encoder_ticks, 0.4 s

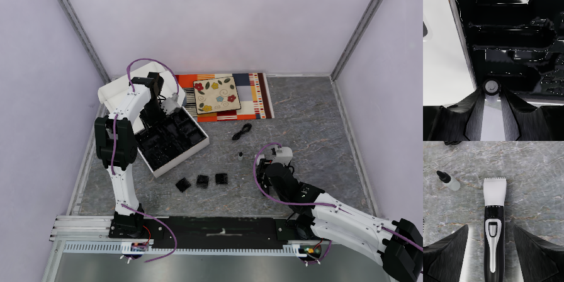R joints 48 43 15 -10 32 33, 208 -176 69, 84 17 -52, 9 -98 -18, 58. L joints -7 120 103 -72 -5 45, 386 292 84, 3 8 -100, -80 -60 -8, 18. Camera -165 -4 944, 49 4 -87, 1 -100 -3
2598,2533,2218,1936,2407,2428,58,1964,3408,3224,1226,1992,2565,18

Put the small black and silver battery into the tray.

2607,2623,2238,1938,2409,2430,58,1962,3441,3225,1228,1990,2564,0
